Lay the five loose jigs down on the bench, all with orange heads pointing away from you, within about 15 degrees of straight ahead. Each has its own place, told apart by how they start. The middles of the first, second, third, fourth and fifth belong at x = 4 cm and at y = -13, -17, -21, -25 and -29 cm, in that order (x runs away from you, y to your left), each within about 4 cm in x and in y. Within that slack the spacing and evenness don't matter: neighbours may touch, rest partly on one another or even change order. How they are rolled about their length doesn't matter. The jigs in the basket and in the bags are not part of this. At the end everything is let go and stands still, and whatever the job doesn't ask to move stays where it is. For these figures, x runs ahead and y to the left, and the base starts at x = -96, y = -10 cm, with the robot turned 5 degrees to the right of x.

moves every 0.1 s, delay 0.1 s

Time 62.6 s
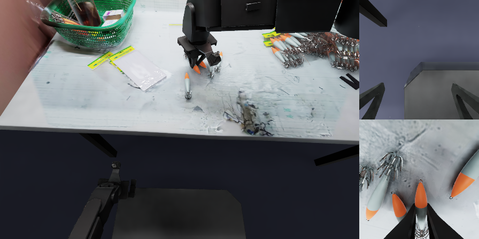C561 R513600356500600499411499455015e564512312 L441690272501594535600499498099e431601192

R500473501501501500490
R500463501502503500490
R499468501502515500490
R502480498502526500490
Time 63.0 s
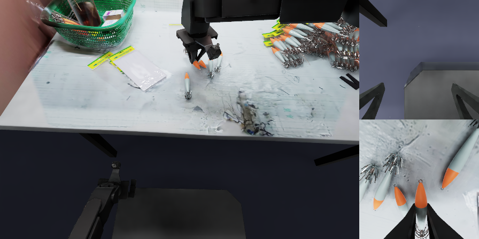C561 R513591356501600499406500467015e565509312 L441690272501594535600499498099e431601192

R501492493501536500490
R498495489500544501490
R495500487500541502490
R493503486499536503490
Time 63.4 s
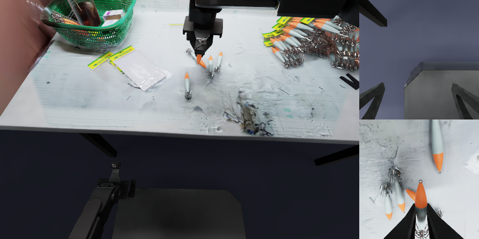C561 R515588354502600502404502528015e566512312 L441690272501594535600499498099e431601192

R495501488499531503490
R496500491499527504490
R505493503503525499490
R509493502501528499490
